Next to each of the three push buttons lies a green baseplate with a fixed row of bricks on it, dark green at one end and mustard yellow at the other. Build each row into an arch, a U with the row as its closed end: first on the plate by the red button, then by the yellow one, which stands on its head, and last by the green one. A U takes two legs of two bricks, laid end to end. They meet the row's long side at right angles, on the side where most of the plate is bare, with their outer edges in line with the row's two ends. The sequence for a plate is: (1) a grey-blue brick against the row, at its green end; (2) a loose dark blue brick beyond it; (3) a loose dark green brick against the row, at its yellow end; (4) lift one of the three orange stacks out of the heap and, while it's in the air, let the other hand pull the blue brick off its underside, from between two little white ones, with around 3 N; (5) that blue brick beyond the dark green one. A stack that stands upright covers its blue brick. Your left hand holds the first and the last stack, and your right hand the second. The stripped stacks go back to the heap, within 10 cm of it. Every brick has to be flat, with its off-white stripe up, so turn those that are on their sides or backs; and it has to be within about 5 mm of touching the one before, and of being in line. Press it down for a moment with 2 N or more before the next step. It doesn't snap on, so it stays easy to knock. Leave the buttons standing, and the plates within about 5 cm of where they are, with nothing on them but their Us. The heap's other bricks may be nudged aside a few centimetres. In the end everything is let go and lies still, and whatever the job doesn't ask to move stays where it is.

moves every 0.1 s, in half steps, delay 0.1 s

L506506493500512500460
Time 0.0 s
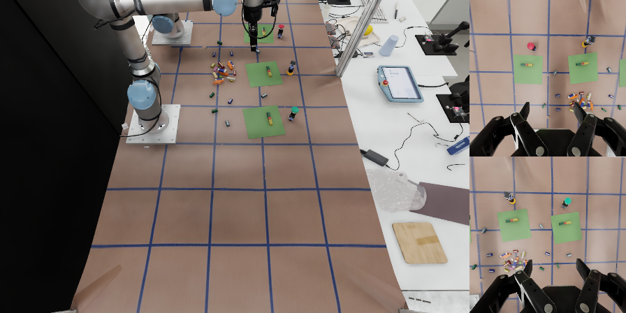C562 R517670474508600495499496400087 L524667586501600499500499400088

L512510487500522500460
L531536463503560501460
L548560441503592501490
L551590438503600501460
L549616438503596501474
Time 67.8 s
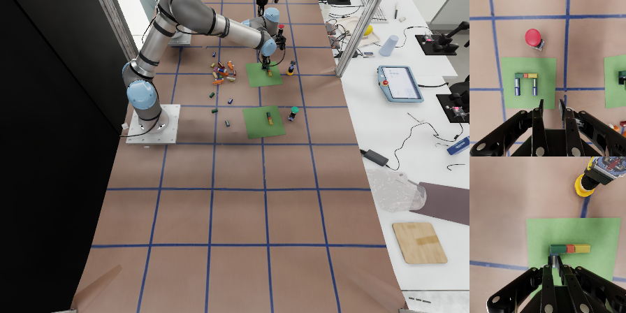C562 R542755537500600500514500401015 L536726601500600500498500400035

R499508498
R499508496
R499506496
R499506496
R499506496
R499506496
R499506496
R499506496
R499506496
R499506496
R499506496
R499506496
R499506496
R499504496500500500512
R499504496500500500512
R499498496500500500512
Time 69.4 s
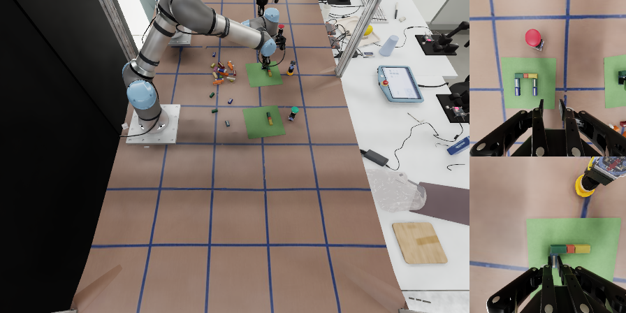C562 R542755537500600500514500401015 L536726601500600500498500400035

R499492496500500500512
R488462502500494500500
R475434507500488500500
R436416523500468500500
R397410539500450500500
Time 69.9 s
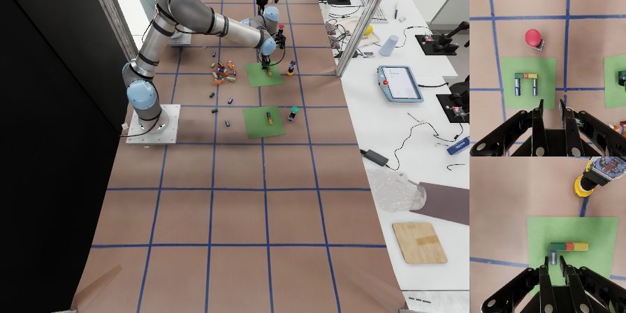C562 R540751538500600500517500401027 L536726601500600500498500400035

R354430554500428500507
R322450566500414500507
R301472572500402500507
R291484576500398500507
R286492578500394500500
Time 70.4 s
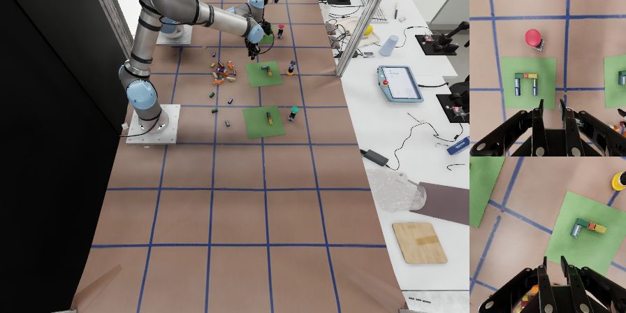C562 R516742547499600500555500416034 L536726601500600500498500400035

R282494580500394500500
R282500580500392500500
R282504580502392499500
R299522573502400499500
R316538567501410497500
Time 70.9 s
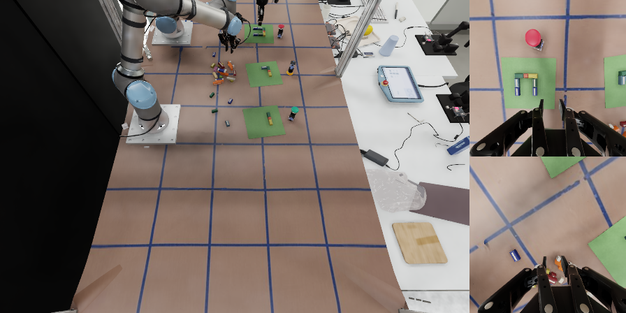C562 R483743559499600500591501458034 L536726601500600500498500400035

R359540550501432497500
R398540535499450498500
R440528521500470500500
R466520511500482500500
R482512505500492500500
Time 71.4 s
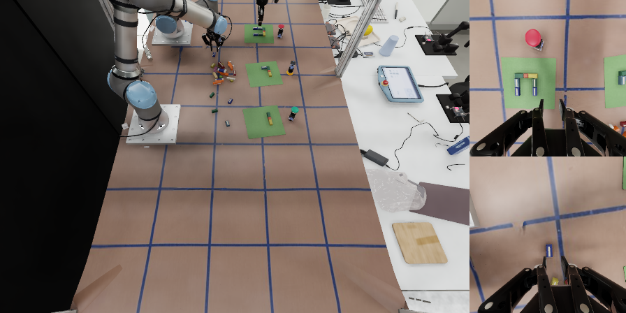C562 R466748566500600500599500487034 L536726601500600500498500400035

R492506501
R496504500
hold
hold
hold
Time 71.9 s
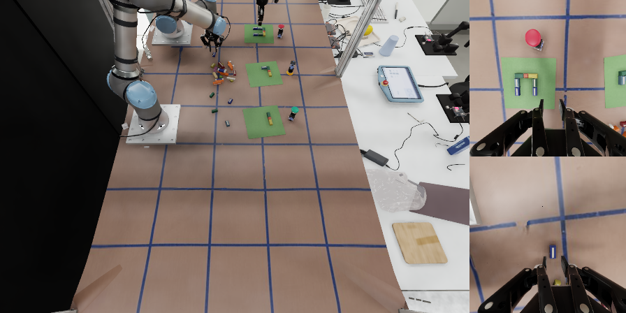C562 R465748566500600500599500488034 L536726601500600500498500400035

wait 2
R503504507
R503506514500498500500
R503520514
R503532514
R502538510
R502538506
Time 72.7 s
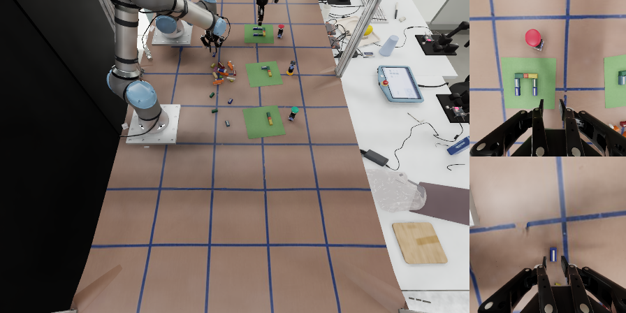C562 R465751567500600500599500489034 L536726601500600500498500400035

R501530504
R501520502
R500512500500500500481
R500506500500500500481
R500502500500500500481
